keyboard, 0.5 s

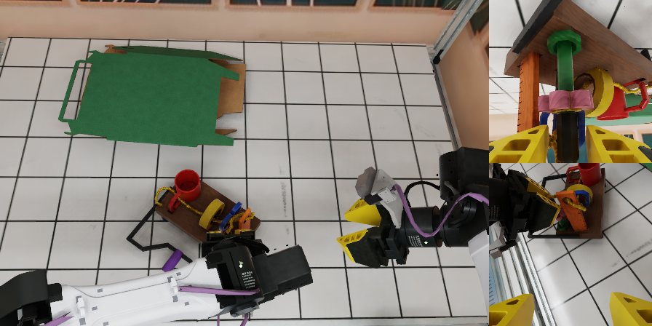R 195 632 197, -77 63 15, 41 29 87, 50. L 6 732 211, -10 75 65, -99 -5 -9, 26. Camera 859, 4 90 44, 100 -5 0

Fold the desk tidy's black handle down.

R> x1 L> d3 r45 s28 q1 l2 x1
